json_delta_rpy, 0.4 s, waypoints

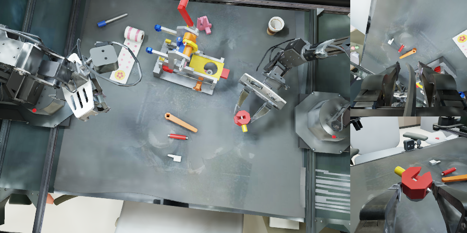R -23 -175 98, -84 52 -14, 52 85 4, 42. L -58 204 278, -8 -40 -91, 84 47 -28, 29. Camera -196 22 919, 19 1 -98, 9 -100 1

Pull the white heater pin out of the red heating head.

{"right": {"position": {"x": -17.6, "y": 117.2, "z": 127.4}, "rotation": {"roll": 24.0, "pitch": 2.1, "yaw": 4.6}, "grip": 0.00}, "left": {"position": {"x": -10.8, "y": -69.6, "z": 24.3}, "rotation": {"roll": -6.8, "pitch": 13.8, "yaw": 24.4}, "grip": 0.47}}
